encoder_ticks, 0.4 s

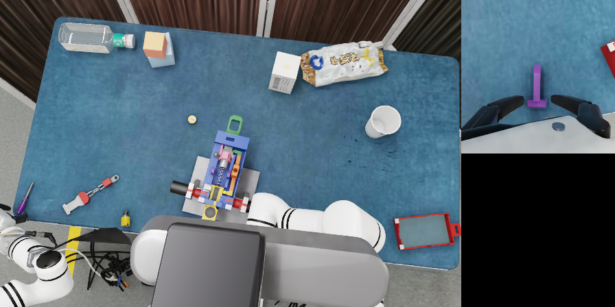R joints 83 -105 16 -76 86 106 14, 262 -310 56, 38 -8 -92, -18 -98 1, 31, tips -10 73 129, -9 126 135, -15 88 81, -33 87 76, -52 92 73. L joints 5 -90 -37 -109 17 95 45, 211 527 32, 33 -6 -94, 19 98 0, 33, tips -7 70 138, -6 126 145, 6 89 89, 23 90 84, 42 97 82. Camera 197 -20 1105, 21 3 -98, 13 -99 0
2988,859,2228,1180,3027,3260,2202,31,-10,73,129,-9,126,135,-15,88,81,-33,87,76,-52,92,73,2106,1023,1623,809,2243,3126,2559,33,-7,70,138,-6,126,145,6,89,89,23,90,84,42,97,82

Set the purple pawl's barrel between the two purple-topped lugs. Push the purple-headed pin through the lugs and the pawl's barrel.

2977,832,2219,1232,3016,3241,2182,29,-10,73,129,-9,126,135,-15,88,81,-33,87,76,-52,92,73,2106,1023,1623,809,2243,3126,2559,33,-7,71,138,-6,125,145,6,89,89,23,90,84,42,97,82
